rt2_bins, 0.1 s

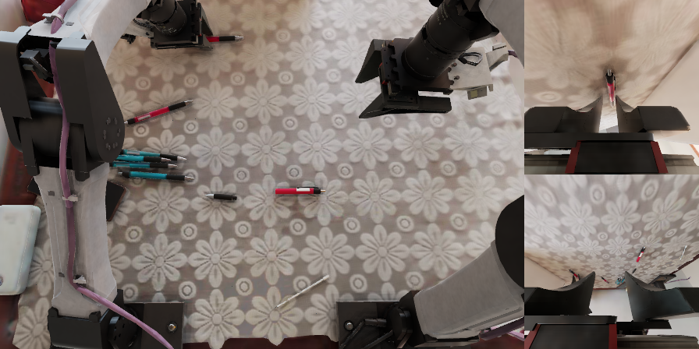R 350 -171 136, -2 11 -99, -100 0 2, 60. L 548 112 16, 27 -13 -95, 96 1 27, 26. Camera 85 -1 609, 28 -1 -96, -1 -100 0

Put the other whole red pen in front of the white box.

0 128 128 128 128 128 128 78 108 136 132 128 135 136 177
